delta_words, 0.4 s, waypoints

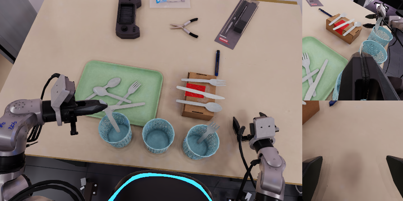R 321 632 202, -4 40 91, 98 -18 12, 82. L -119 459 177, 92 31 23, 32 -28 -91, 1. Camera 669, 0 92 38, 100 0 0

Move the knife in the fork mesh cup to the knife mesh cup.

L right 1 down 62 near 3 tipnear 2 ccw 1 tipleft 5 close 1
